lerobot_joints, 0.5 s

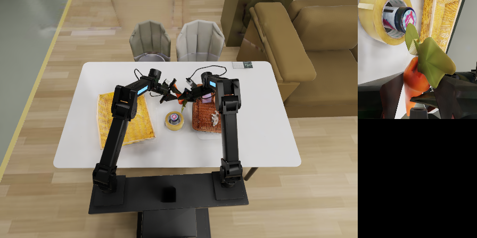R joints 3 143 103 -40 -56 -5, 462 -76 146, 0 84 -54, -20 53 82, 41. L joints -19 154 121 -27 53 -50, 492 -65 141, -2 -83 -55, -32 53 -79, 31. Camera -145 -32 1052, 47 -2 -88, -5 -100 0
{"right_j1.pos": 2.9, "right_j2.pos": 143.1, "right_j3.pos": 102.8, "right_j4.pos": -40.4, "right_j5.pos": -55.8, "right_j6.pos": -5.2, "right_grip.pos": 43, "left_j1.pos": -19.4, "left_j2.pos": 154.4, "left_j3.pos": 120.6, "left_j4.pos": -26.9, "left_j5.pos": 52.6, "left_j6.pos": -49.6, "left_grip.pos": 33}

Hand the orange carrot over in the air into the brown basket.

{"right_j1.pos": 2.8, "right_j2.pos": 143.1, "right_j3.pos": 102.9, "right_j4.pos": -40.8, "right_j5.pos": -55.3, "right_j6.pos": -5.4, "right_grip.pos": 0, "left_j1.pos": -19.5, "left_j2.pos": 153.9, "left_j3.pos": 119.4, "left_j4.pos": -25.8, "left_j5.pos": 52.4, "left_j6.pos": -50.4, "left_grip.pos": 53}
